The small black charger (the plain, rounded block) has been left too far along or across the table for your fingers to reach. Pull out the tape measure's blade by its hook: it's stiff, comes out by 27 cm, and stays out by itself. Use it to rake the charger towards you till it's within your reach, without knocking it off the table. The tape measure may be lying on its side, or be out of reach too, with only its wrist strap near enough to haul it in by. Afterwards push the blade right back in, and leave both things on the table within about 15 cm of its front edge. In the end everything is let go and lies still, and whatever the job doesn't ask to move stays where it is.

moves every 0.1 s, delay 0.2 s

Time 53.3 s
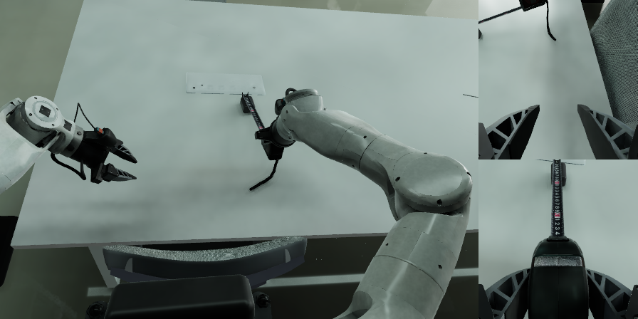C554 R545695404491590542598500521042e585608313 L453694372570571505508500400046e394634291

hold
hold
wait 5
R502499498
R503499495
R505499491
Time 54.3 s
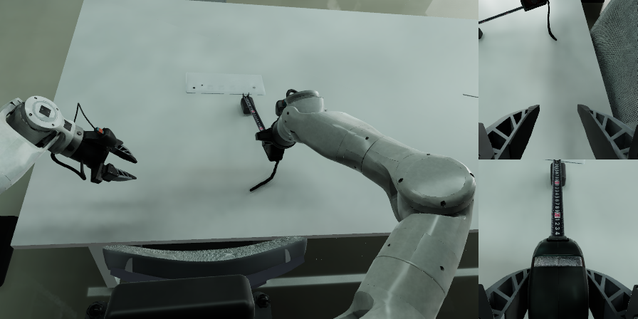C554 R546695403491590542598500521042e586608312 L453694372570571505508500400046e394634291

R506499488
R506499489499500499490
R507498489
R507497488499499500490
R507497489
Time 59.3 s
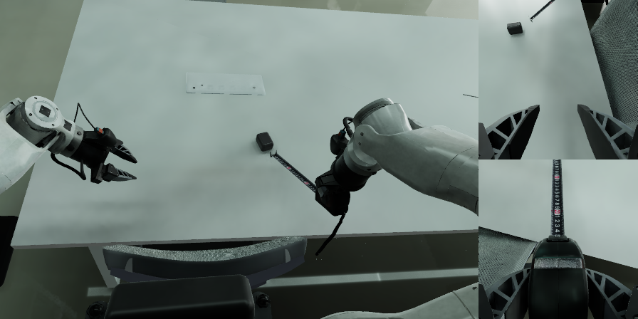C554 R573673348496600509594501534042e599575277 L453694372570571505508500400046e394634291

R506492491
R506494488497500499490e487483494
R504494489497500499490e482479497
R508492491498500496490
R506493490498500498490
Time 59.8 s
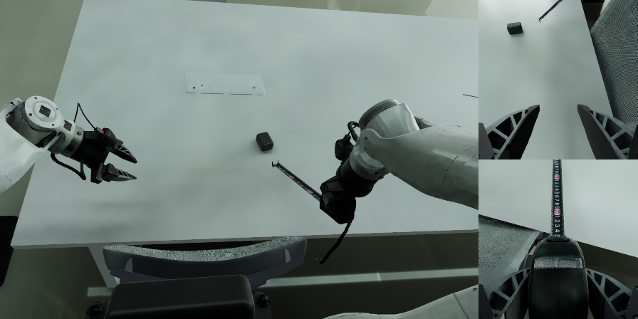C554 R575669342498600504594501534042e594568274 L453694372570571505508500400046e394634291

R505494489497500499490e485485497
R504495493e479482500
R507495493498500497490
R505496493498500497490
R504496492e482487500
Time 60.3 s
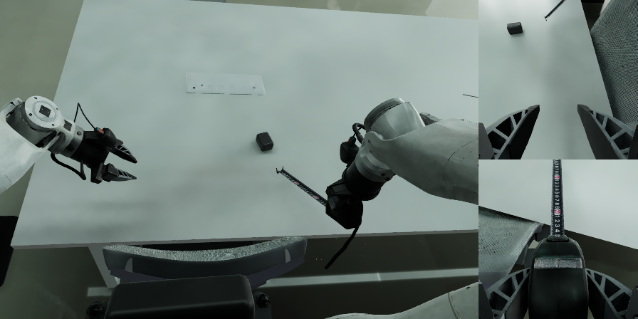C554 R577667338500600501594500534042e587561273 L453694372570571505508500400046e394634291

R503496493498500499490e478485501
R506495494498500497490
R505497496
R504498495e480490503
R503498495498500499490e475487505
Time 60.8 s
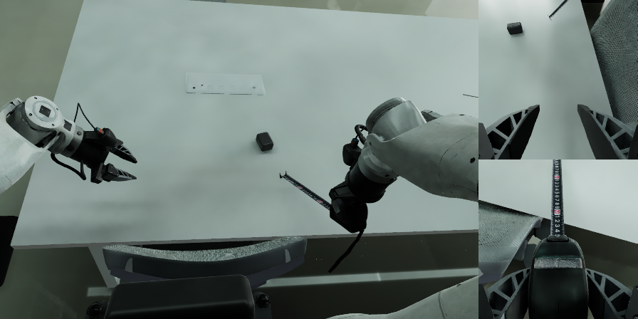C554 R578665335501600498594500534042e581556273 L453694372570571505508500400046e394634291

R505497494497500497490
R505498496
R504498495e479492504
R503498495499500499490e474490506
R505497494498500497490
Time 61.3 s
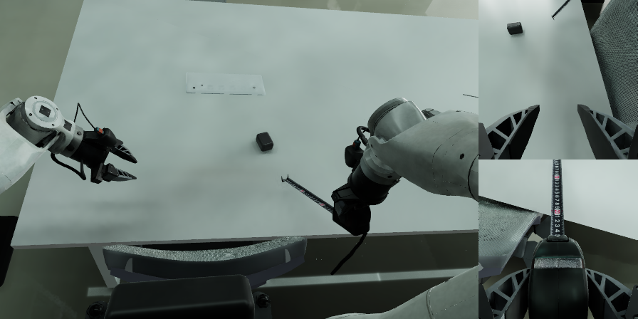C554 R578665333500600497594501534042e574553274 L453694372570571505508500400046e394634291

R504498495498500498490
R503499495e484496505
R503498495498500499490e480495505
R505498494497500498490
R504499497
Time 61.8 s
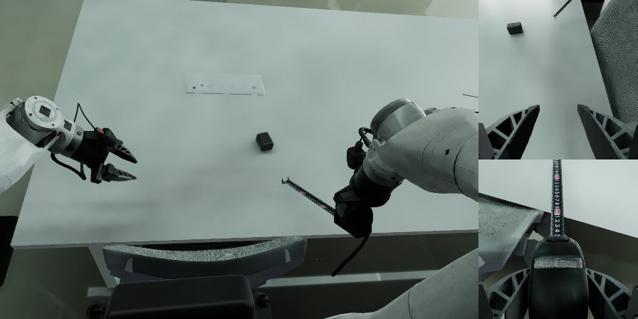C554 R579664331501600495594500534042e567551275 L453694372570571505508500400046e394634291

R503499499
R502499499e491498503
R502500499e491498503
R503500499
R502500499
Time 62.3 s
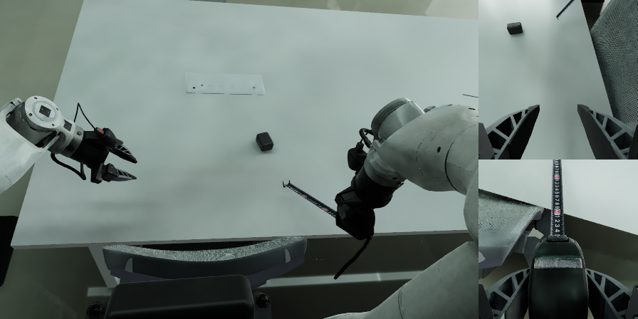C554 R580663330502600494594500535042e564550276 L453694372570571505508500400046e394634291

hold
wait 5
R498499506501500500490
R496498512
R495497513502500500490
R496498512
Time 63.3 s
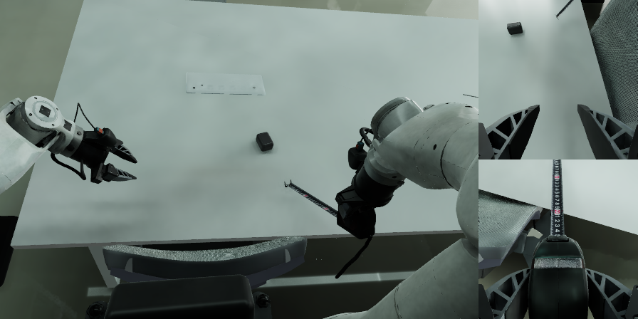C554 R579663332503600494594499534042e562550277 L453694372570571505508500400046e394634291

R496499513502500501490e488501509
R495499514e487501510
R497498513501500500490
R495498514502500500490
R494499514
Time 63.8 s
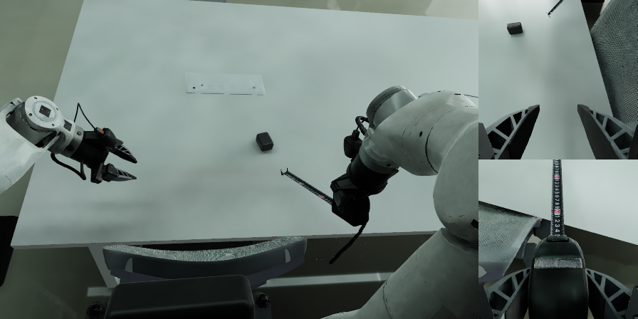C554 R577662339502600497594499534042e559551281 L453694372570571505508500400046e394634291

R495499514502500501490
R495500514
R495501514502500501490e492503510
R494502514e491503511
R496502514501500500490
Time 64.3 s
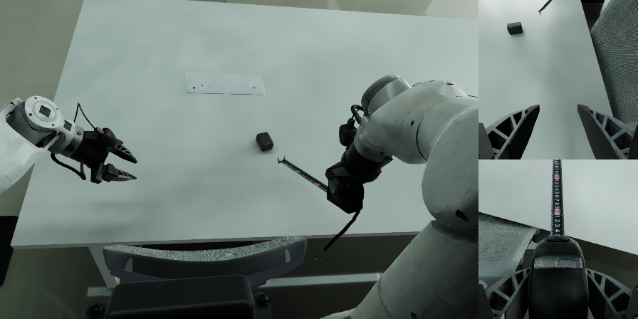C554 R575661346500600501594500534042e558552284 L453694372570571505508500400046e394634291

R495502514502500501490
R495502514
R495501514502500501490
R495501512
R496503511
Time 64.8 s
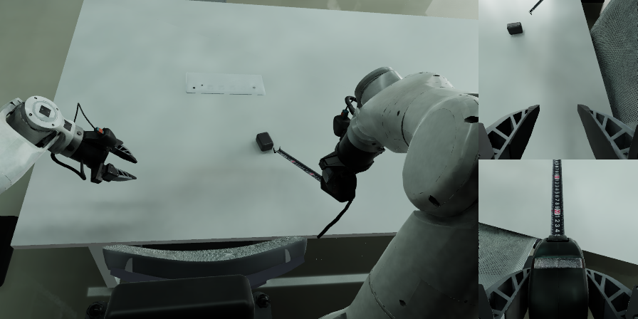C554 R573662353500600504594499535042e556554289 L453694372570571505508500400046e394634291

R496504513502500501490
R495505514
R495505514502501501490e495505510
R495505513e494506510
R496505513501500500490
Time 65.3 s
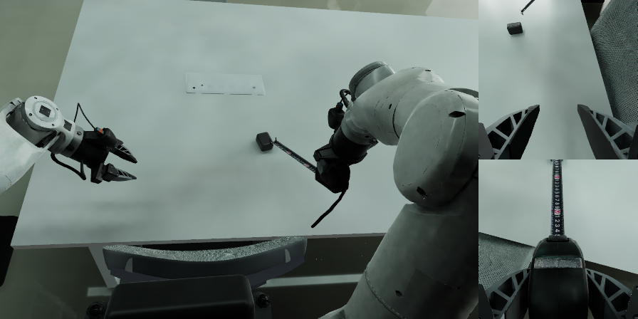C554 R570663360498600507594500534042e556556292 L453694372570571505508500400046e394634291

R495504514502500501490
R496503510
R497504510
R496505511501500501490
R496506511
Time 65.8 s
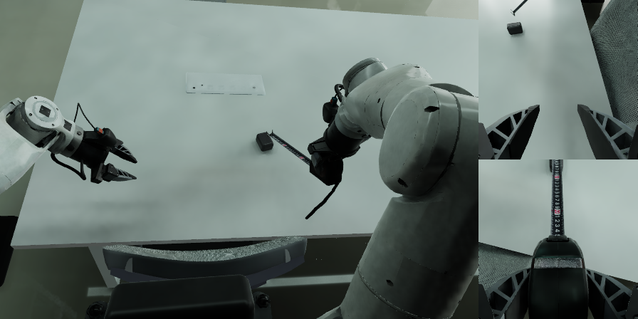C554 R569665365498600509594499534042e554558296 L453694372570571505508500400046e394634291

R497506509502500501490
R497505509
R497504507
R497504507
R497504506501500501490
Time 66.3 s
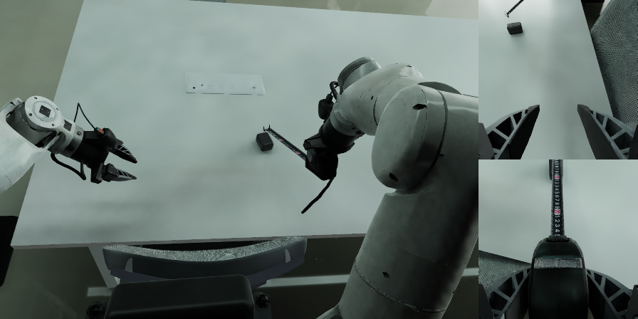C554 R567667370497599511594499535042e554561299 L453694372570571505508500400046e394634291

R497503506
R498502506
R498502505
R498502504
R498502504501501500490
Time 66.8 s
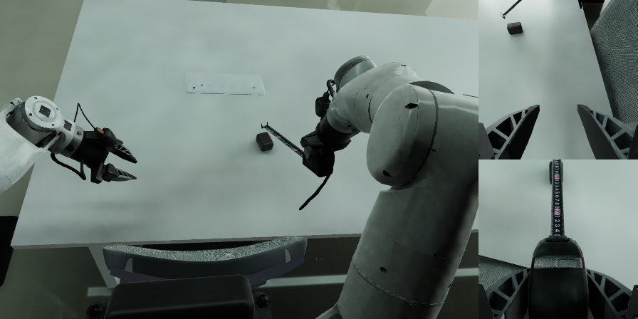C554 R566669373496599512594499535042e554563301 L453694372570571505508500400046e394634291

R498502505
R498502504
R497502504501500501490
R497502504
R498502505
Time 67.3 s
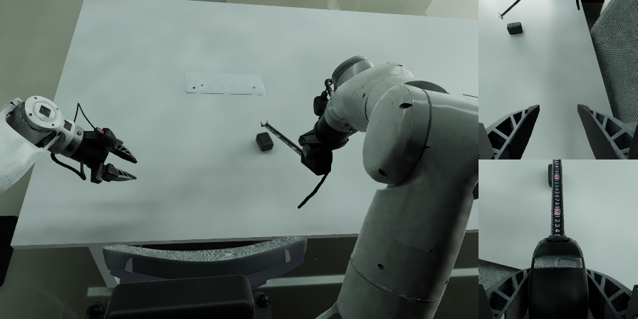C554 R566670375496599513594499534042e554564303 L453694372570571505508500400046e394634291

R499503505
R498503504
R498502503
R499500502
hold
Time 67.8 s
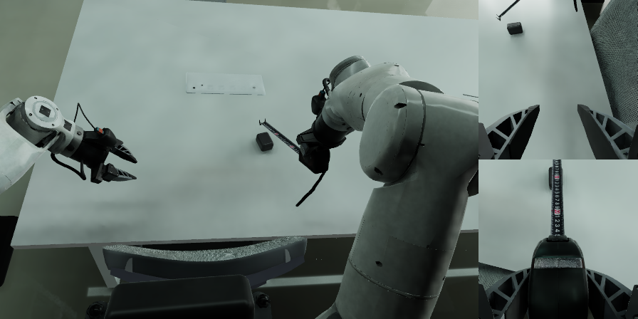C554 R565671377496599513594499534042e554565304 L453694372570571505508500400046e394634291

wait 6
R500504500501500501490
R500508499
R500513497
R499516498
R499515498
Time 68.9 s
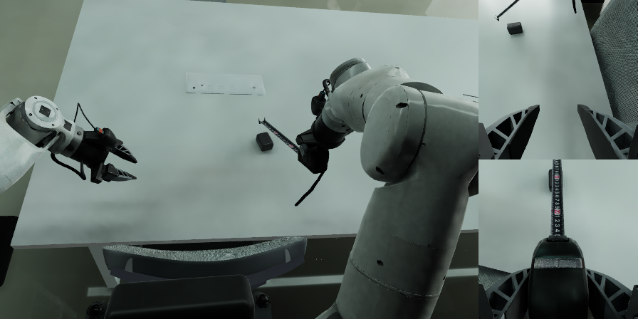C554 R565673377495599515594499534042e554566304 L453694372570571505508500400046e394634291

R500514495
R502515494
R503511489
R505506486
R505501486e510493491
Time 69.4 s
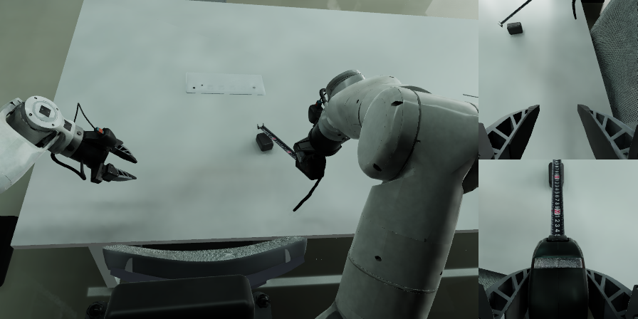C554 R565679375495599515594500534042e555567305 L453694372570571505508500400046e394634291

R506499487e511493490
R505499485
R505499486
R504499490
R504500491
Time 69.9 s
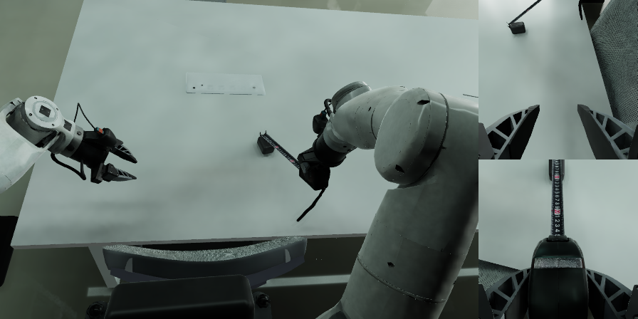C554 R568679369495599514594500534042e558564302 L453694372570571505508500400046e394634291

R505500490
R505500489
R504500490
R503500491
R502500494
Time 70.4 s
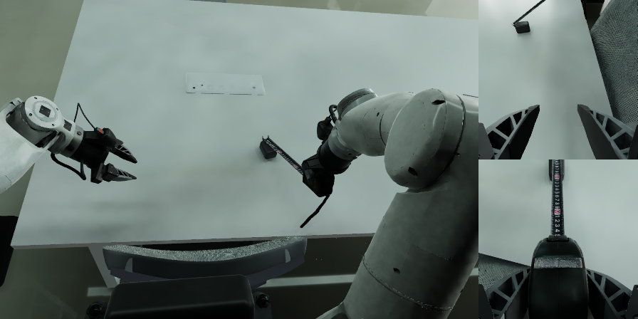C554 R569679364495599514594500534042e560562300 L453694372570571505508500400046e394634291

R502500495
R503501494
R503501493
R503500494
R503500495
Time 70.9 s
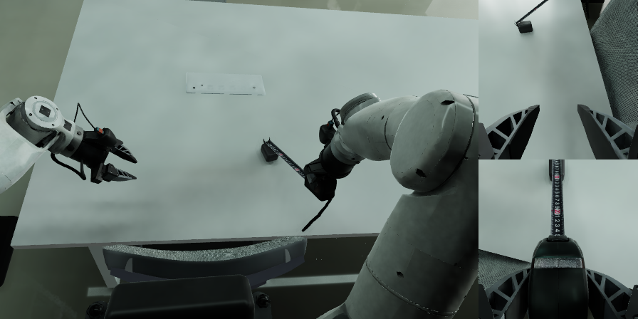C554 R570679362495599514594500534042e560561298 L453694372570571505508500400046e394634291

R503500494e506498495
R502501494e506498495
R501501494
R501501494
R502500494
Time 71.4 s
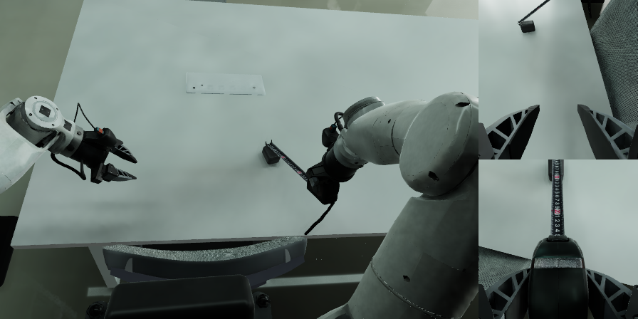C554 R571679360495599514594500534042e562560296 L453694372570571505508500400046e394634291

R503500494
R502500495
R502501495
R502501496
R502501497
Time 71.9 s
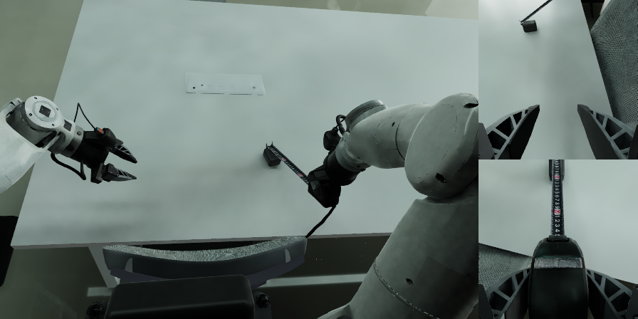C554 R572679357495599514594500534042e562560295 L453694372570571505508500400046e394634291

R501501498
hold
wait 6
R501499497
R502499494
R503499490
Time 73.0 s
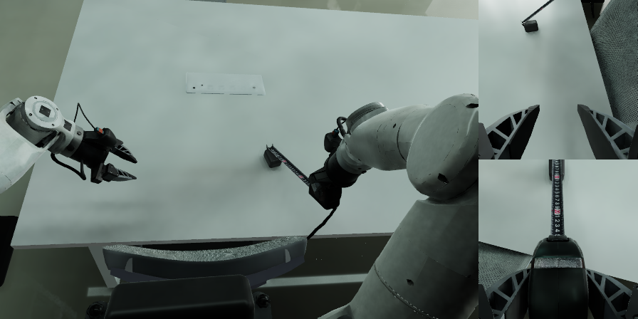C554 R572679356495599514594500534042e563559294 L453694372570571505508500400046e394634291

R504499488
R503498489
R503497490499499500490
R504496489
R504496489499500499490
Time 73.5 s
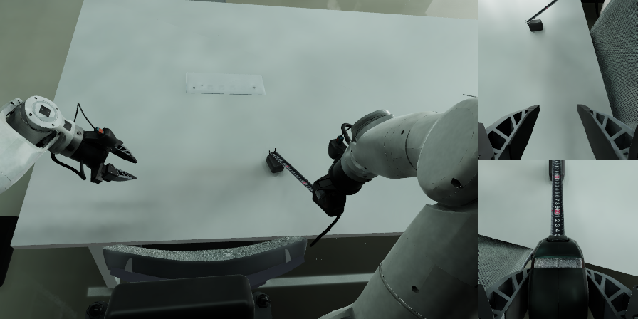C554 R574679351495599514594500535042e563557291 L453694372570571505508500400046e394634291

R503495489498500499490
R504493488497500499490
R504494489
R504494489498500499490e503496491
R504493488497500499490
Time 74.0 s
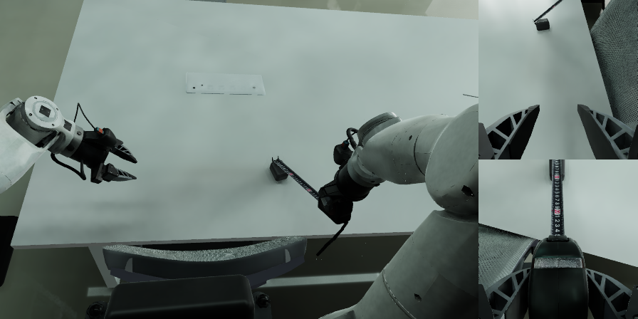C554 R576677345497599510594500535042e563555288 L453694372570571505508500400046e394634291

R503493489
R504493489498500499490
R504493488497500499490
R504493490497500499490
R504494490497500499490
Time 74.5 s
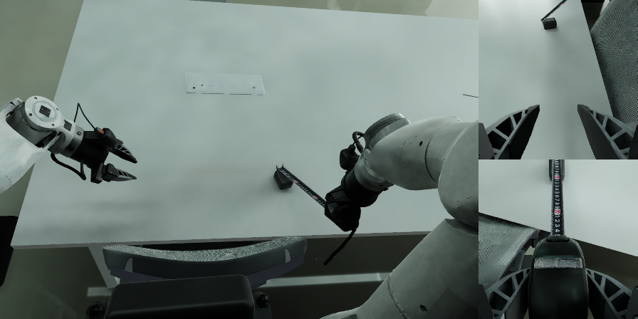C554 R579674339498600506594500535042e564553284 L453694372570571505508500400046e394634291

R503494490
R503494490498500499490
R502495493
R502496494498500499490
R503496493
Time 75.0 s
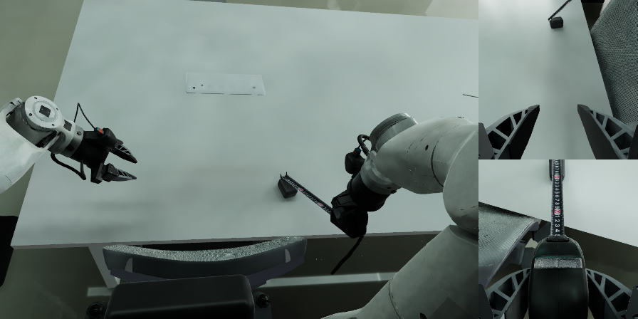C554 R580671335499600502594500535042e563551281 L453694372570571505508500400046e394634291

R503496493498500499490
R502496493498500499490
R502496494
R502497495498500500490
R501497496
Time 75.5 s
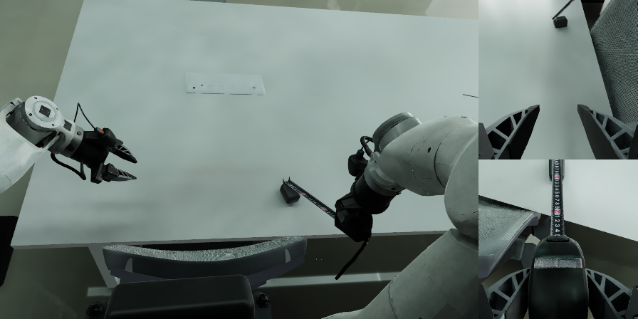C554 R582669331501600499594500535042e562551279 L453694372570571505508500400046e394634291

R502497497499500499490
R502497496
R501497495498500499490
R501497495
R502497497e503500497
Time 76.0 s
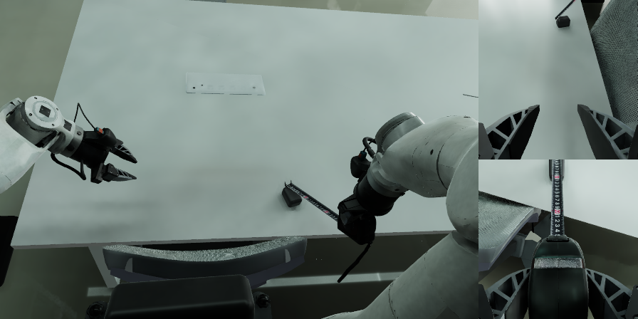C554 R582668329501600497594500535042e562550278 L453694372570571505508500400046e394634291

R502497497499500499490e503499496
R501498496
R500498496499500500490
R501498495498500500490
R501498495
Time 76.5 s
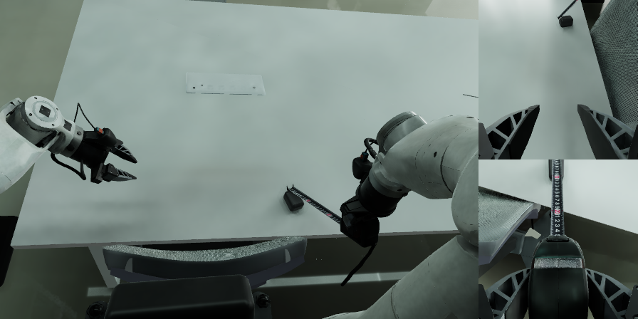C554 R583667328502600495594500535042e562550277 L453694372570571505508500400046e394634291

R501498497
R501499499
hold
hold
hold
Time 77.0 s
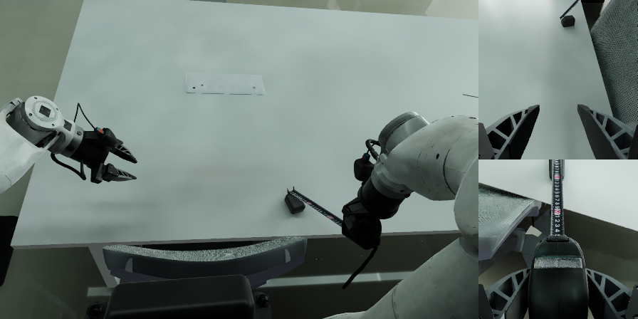C554 R583666326502600494594500535042e562549276 L453694372570571505508500400046e394634291

R499495502 L500500500500500500460
R498491505 L500500500500500500460
R499493506 L500500500500500500468
R499493505 L500500500500500500488
R498491504
R498489506
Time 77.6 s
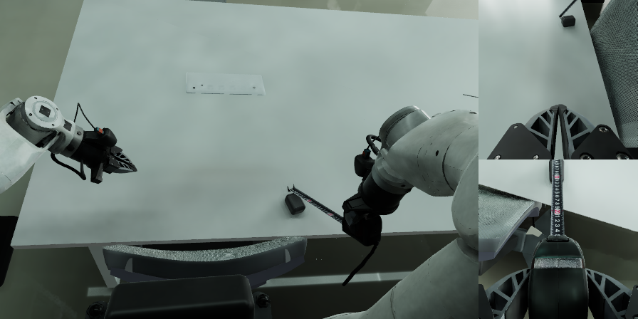C554 R583664327502600493594500535042e561549276 L453694372570571505508500400000e394634291

R499490506
R499491505
R499492505
R499493504e489499502
R499493504e488499503
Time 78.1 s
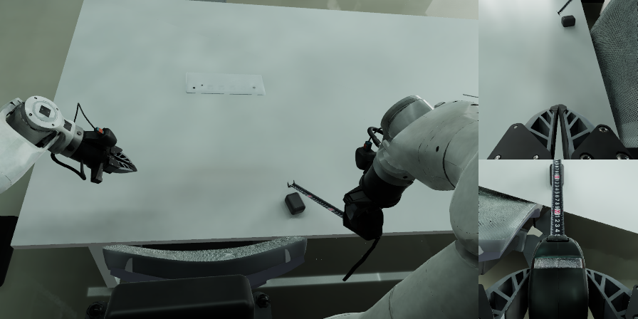C554 R582660329502600493594500535042e559549275 L453694372570571505508500400000e394634291

R500495503
R500495503
R499496502 Le499494502
R499495502 Le499494502
R499495502
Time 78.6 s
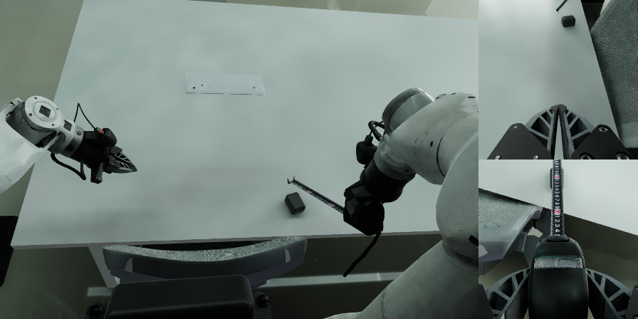C554 R582657330502600494594500535042e556548276 L453694372571571505508500400000e394634291

R500494503e491499502
R499495503e490499503
R500495503
R499496503
R500495503
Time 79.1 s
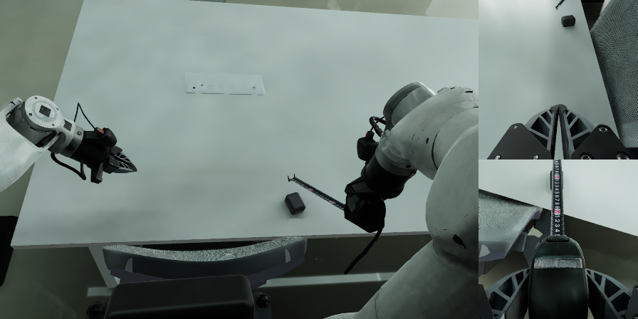C554 R581655331502600494594500535042e554548276 L453694372570571505508500400000e394633292

R500495502
R500496502
R499498501
Re494500502
Re494500502
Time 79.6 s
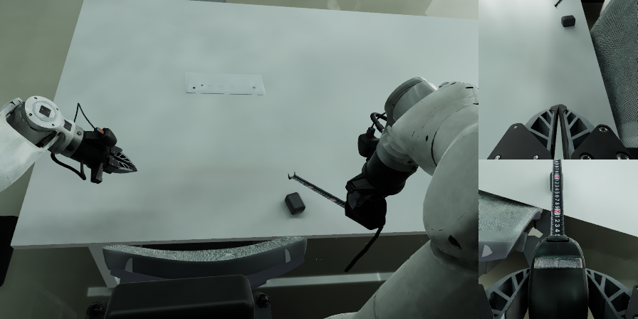C554 R581654332502600494594500535042e553548276 L453694372570571505508500400000e394632292

hold
hold
R498503504500498500490e500502505
R491509516500491502490e504505514
R482518532501481504490e509511526
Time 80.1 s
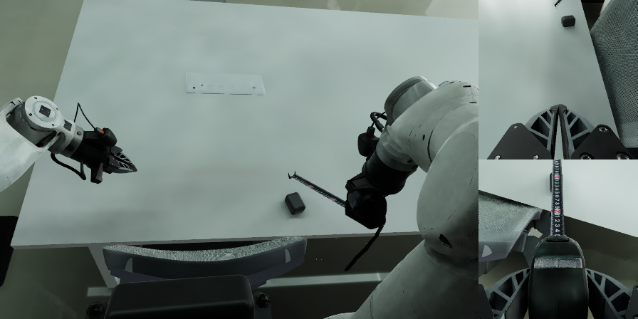C554 R581654332502600494593500536042e553549278 L453694372570571505508500400000e394632292

R470529544501473507490e515518536
R458538550502468511490e519526544
R447545551502465516490e523535548
R441548546503465519490e525543549
R440548541504467522490e527550546
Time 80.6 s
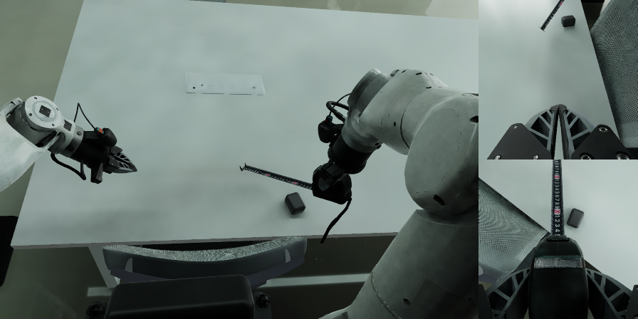C554 R563667355490599497563509577042e560559293 L453694372570571505508500400000e394632292

R445544534505469523490e528556541
R457540529506473522490e529559533
R471537523507479521490e528559525
R487533518507484519490e526555517
R500530512506488515490e523550510
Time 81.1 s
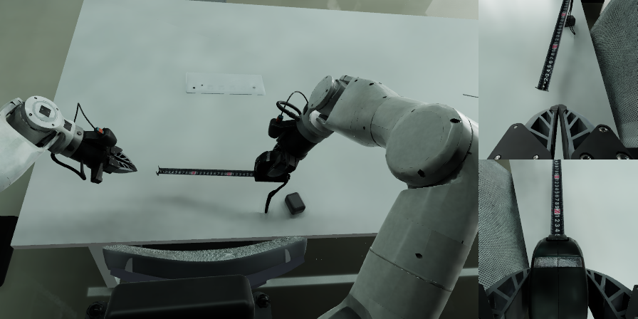C554 R537685374455589495508509599042e572582310 L453694372570571505508500400000e394632292

R509526509505492511490e519541505
R512520505504495507490e514531501
R510513502502498504490e509518500
R503506500e504508500
hold
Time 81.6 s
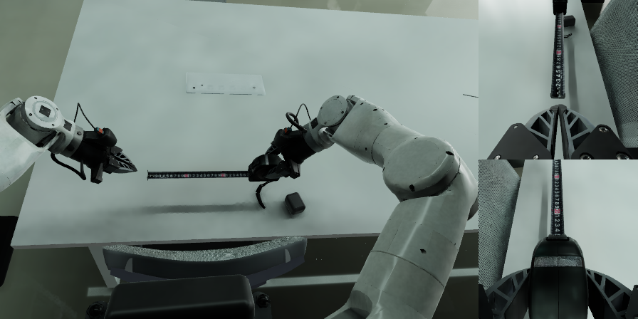C554 R539695378441581495493500600042e580600314 L453694372570571505508500400000e394632292

hold
hold
hold
L502503500
L504507501
L507512500
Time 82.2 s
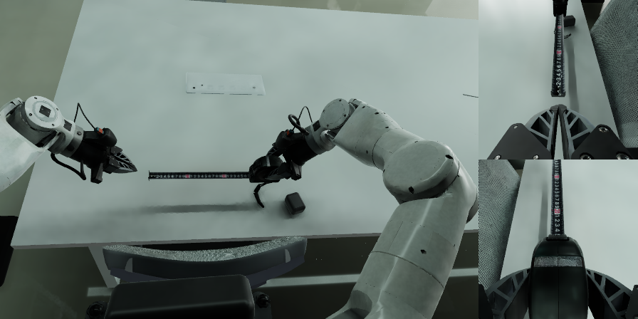C554 R539695378441580495493500600042e581602314 L453694372570571506508500400000e394633292

L509514499
L509515499
L506512499
R499499500 L508511499
R498500500 L510510500
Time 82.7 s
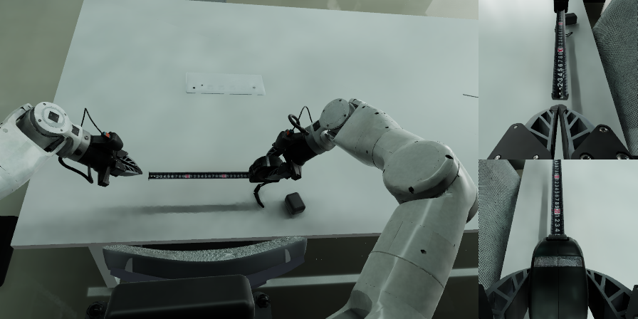C554 R539695378441580495492500600042e581602314 L456699372570571506508500400000e396634293

R498500500 L511509499
R493500499 L511506500
R488500499 L513504500
R485499499 L516502500
R488498499 L513502499
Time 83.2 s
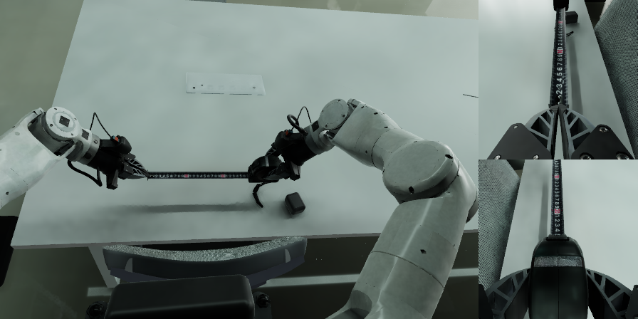C554 R537696378441581495493500600042e580601314 L461702373570571506508500400000e398636294

R487498499 L514501499
R485499499 L515502500
R483499499 L518501499
R483499499 L517501499
R488498499 L513501499
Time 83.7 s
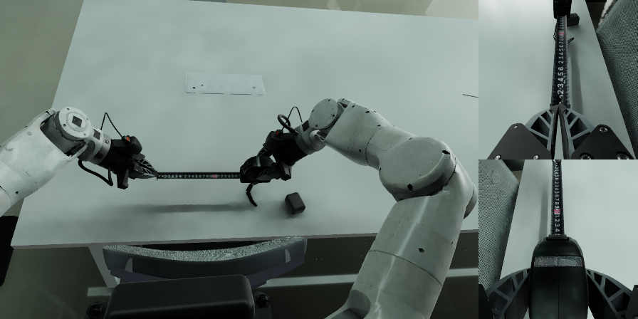C554 R531696378441580495493500600042e579600315 L467702374570571506508500400000e400637296

R487498499 L513501499e505507501
R485499499 L515501499e505508501
R482499499 L519500498
R483498499 L519500499
R488498499 L513500500
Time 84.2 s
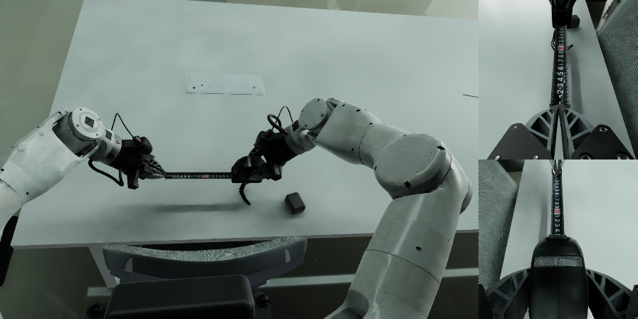C554 R525696377441581495493501600042e577600316 L473702374570571506508500400000e402639297

R487498499 L513500500
R485499499 L515500500
R482499499 L518500500
R482499499 L518500500
R487499499 L513500499
